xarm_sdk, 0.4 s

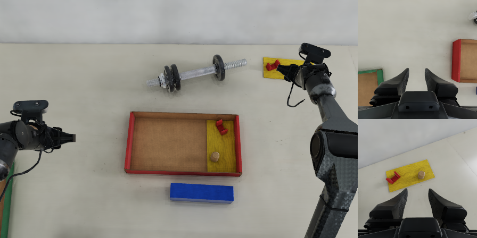R 556 -397 79, 52 -23 -82, -40 -92 0, 51. L 300 338 142, 35 0 -94, 1 -100 1, 39. Camera 11 0 909, 42 0 -91, 2 -100 1
right.set_servo_cartesian([556.4, -397.3, 78.7, 179.9, -34.4, -23.5])
right.set_gripper_position(435)
left.set_servo_cartesian([300.1, 337.6, 142.5, 179.5, -20.5, 0.9])
left.set_gripper_position(337)

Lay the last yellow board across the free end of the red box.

right.set_servo_cartesian([582.6, -417.4, 81.2, 180.3, -37.9, -23.5])
right.set_gripper_position(444)
left.set_servo_cartesian([300.0, 337.6, 142.4, 179.5, -20.5, 1.0])
